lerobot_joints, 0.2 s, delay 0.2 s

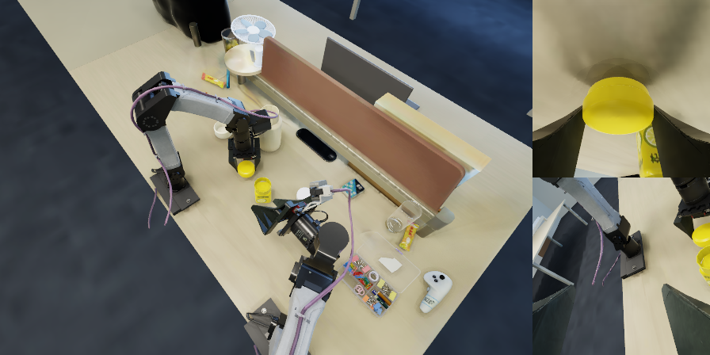R joints 27 54 31 24 -63 40, 146 -54 273, 0 100 1, 78 1 -63, 86. L joints -16 94 55 -50 1 -72, 240 203 40, 2 -2 -100, 83 -56 3, 64. Camera -23 -273 877, 30 41 -86, 79 -61 -1
{"right_j1.pos": 27.3, "right_j2.pos": 54.3, "right_j3.pos": 31.0, "right_j4.pos": 24.2, "right_j5.pos": -63.1, "right_j6.pos": 39.8, "right_grip.pos": 99, "left_j1.pos": -16.3, "left_j2.pos": 93.6, "left_j3.pos": 54.9, "left_j4.pos": -49.9, "left_j5.pos": 0.7, "left_j6.pos": -72.0, "left_grip.pos": 74}

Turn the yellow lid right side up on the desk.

{"right_j1.pos": 26.7, "right_j2.pos": 54.1, "right_j3.pos": 28.7, "right_j4.pos": 24.0, "right_j5.pos": -63.7, "right_j6.pos": 39.8, "right_grip.pos": 100, "left_j1.pos": -16.3, "left_j2.pos": 95.3, "left_j3.pos": 52.3, "left_j4.pos": -47.9, "left_j5.pos": 0.4, "left_j6.pos": -72.5, "left_grip.pos": 27}
